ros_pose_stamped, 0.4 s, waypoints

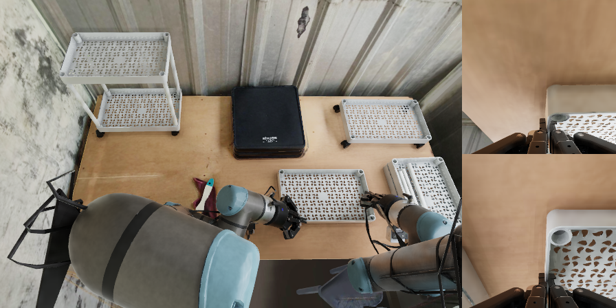R 408 -424 25, 58 -2 -82, 3 100 0, 4. L 331 -190 27, -2 -74 -67, 100 -3 1, 4. Camera 117 55 891, 47 -4 -88, -4 -100 2
right_pose: {position: {x: 0.4078, y: -0.4237, z: 0.0253}, orientation: {x: 0.016, y: 0.953, z: -0.004, w: 0.304}}
right_gripper: {position: 0.0041}
left_pose: {position: {x: 0.3305, y: -0.1895, z: 0.0267}, orientation: {x: 0.659, y: 0.635, z: -0.289, w: 0.283}}
left_gripper: {position: 0.0042}

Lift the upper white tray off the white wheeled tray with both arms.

right_pose: {position: {x: 0.4067, y: -0.4238, z: 0.0239}, orientation: {x: 0.016, y: 0.954, z: -0.004, w: 0.300}}
right_gripper: {position: 0.0199}
left_pose: {position: {x: 0.3305, y: -0.1893, z: 0.0264}, orientation: {x: 0.659, y: 0.635, z: -0.289, w: 0.283}}
left_gripper: {position: 0.0000}
